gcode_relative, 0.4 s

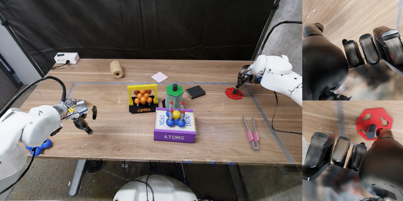R 670 -430 61, 0 1 -100, -84 55 1, 38, tips -24 -136 242, -22 -187 243, -3 -138 146, 20 -138 142, 36 -148 131. L 387 266 111, 1 0 -100, 99 14 1, 52, tips -34 136 232, -34 198 232, -6 148 137, 11 154 131, 27 162 117. Camera 30 23 631, 68 1 -73, 1 -100 -1

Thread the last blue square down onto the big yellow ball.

T1 G91 G1 X0.0 Y0.0 Z0.0 A0.0 B0.0 C0.0 S40.7
T2 G91 G1 X-7.0 Y45.1 Z-8.5 A0.0 B0.0 C-0.1 S56.0
